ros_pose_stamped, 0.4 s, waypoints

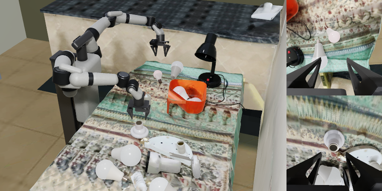R 402 -189 107, 1 0 -100, 98 21 1, 68. L 311 462 139, 14 -33 -93, -96 19 -21, 74. Camera 888 -1449 1169, -28 77 -56, 94 34 0
right_pose: {position: {x: 0.4018, y: -0.1890, z: 0.1068}, orientation: {x: 0.627, y: 0.779, z: 0.003, w: 0.003}}
right_gripper: {position: 0.0677}
left_pose: {position: {x: 0.3112, y: 0.4623, z: 0.1393}, orientation: {x: 0.612, y: -0.769, z: 0.177, w: 0.048}}
left_gripper: {position: 0.0736}

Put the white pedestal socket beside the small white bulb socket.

right_pose: {position: {x: 0.4007, y: -0.1862, z: 0.0606}, orientation: {x: 0.626, y: 0.780, z: 0.004, w: 0.003}}
right_gripper: {position: 0.0694}
left_pose: {position: {x: 0.3111, y: 0.4622, z: 0.1393}, orientation: {x: 0.611, y: -0.770, z: 0.177, w: 0.048}}
left_gripper: {position: 0.0745}
